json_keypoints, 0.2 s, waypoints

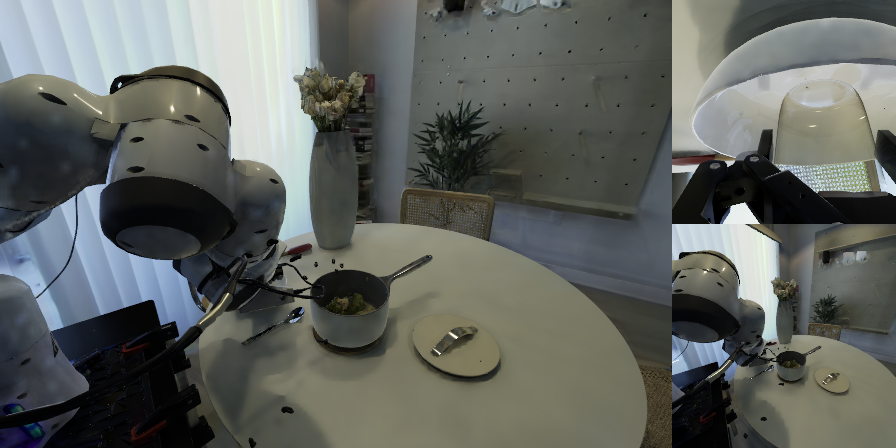R 462 223 62, 18 68 -71, -96 27 1, 71. Camera 190 -574 603, 53 75 -40, 81 -58 -1
{"arm": {"points": [440.2, 142.0, 147.3, 506.1, 210.9, 61.2, 418.0, 235.3, 61.9]}}

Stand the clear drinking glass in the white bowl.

{"arm": {"points": [443.6, 146.7, 128.4, 511.0, 215.9, 43.3, 421.4, 241.1, 43.8]}}
